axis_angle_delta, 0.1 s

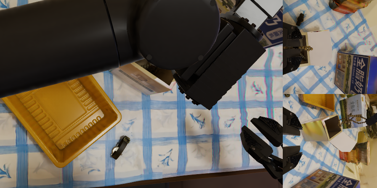R 258 -270 268, 71 46 -53, 54 -84 0, 22. L 440 -63 355, 37 -29 -88, -62 -79 0, 4. Camera 300 191 852, 6 -31 -95, -2 -95 31

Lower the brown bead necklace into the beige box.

right position: 0.0 0.0 0.0; rotation: 0.00 -0.98 -0.19 0.1; gripper: 2.3
left position: 0.0 0.2 -0.1; rotation: 0.53 -0.16 0.83 0.2; gripper: 0.0
